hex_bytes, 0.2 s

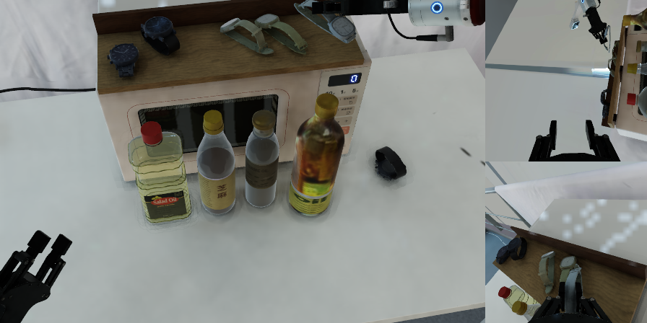R 118 482 647, -76 42 49, 64 45 62, 14. L -223 541 284, 53 -45 72, 21 89 40, 40. Camera 833, 0 80 60, 100 0 0

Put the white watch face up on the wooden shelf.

83083381A7F980882AFFF800800800800800800704
